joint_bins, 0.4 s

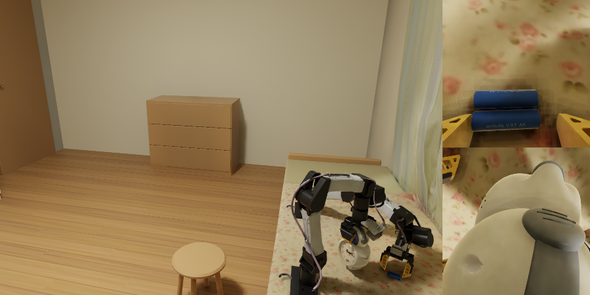R joints 37 79 69 -78 0 82, 184 -169 162, 2 4 -100, -71 -70 -4, 88. L joints -42 159 142 -56 47 64, 344 -163 20, -34 -68 -65, -91 41 5, 63. Camera -82 -1403 900, -23 93 -30, 97 24 0

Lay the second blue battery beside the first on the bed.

128 128 128 128 128 128 208 137 113 136 97 130 137 173
